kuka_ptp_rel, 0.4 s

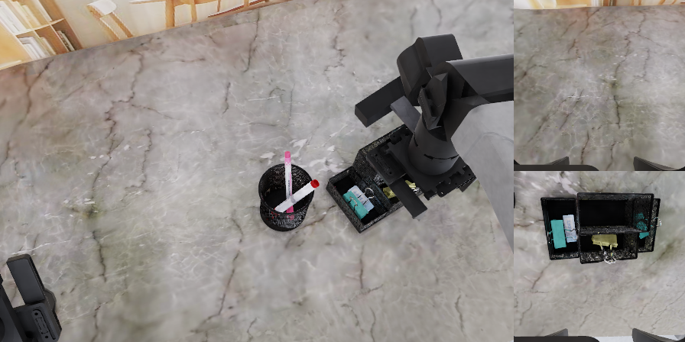R joints -7 103 100 -82 11 -23, 299 -309 173, 6 -20 -98, 26 -94 21, 72. L joints 8 66 64 -43 6 6, 299 251 198, 71 0 -70, 0 -100 0, 74. Camera 147 1 742, 42 -12 -90, -27 -96 0

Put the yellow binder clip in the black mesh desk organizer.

END
